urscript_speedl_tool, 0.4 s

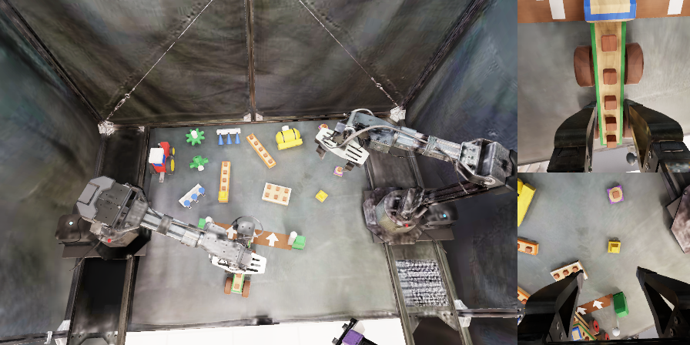R 229 837 416, -1 100 0, 81 1 -59, 64. L -61 974 118, 1 100 0, 99 -1 -17, 31. Camera 1033, 0 91 42, 100 0 0

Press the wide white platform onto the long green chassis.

speedl(in_tool([0.142, -0.006, 0.001, -0.01, -0.01, 0.00]), a=5) # right
rq_move(1) # right
speedl(in_tool([0.000, 0.003, -0.004, 0.00, 0.00, 0.01]), a=5) # left
rq_move(67) # left
